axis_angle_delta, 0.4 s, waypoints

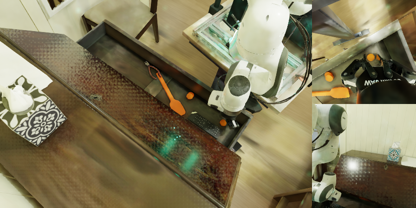R 262 161 -115, -14 6 -99, 33 94 1, 46. Camera 767 258 885, -29 -33 -90, -76 65 0

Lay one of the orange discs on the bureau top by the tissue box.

position: 0.4 0.0 -1.2; rotation: -0.80 -0.54 0.26 0.8
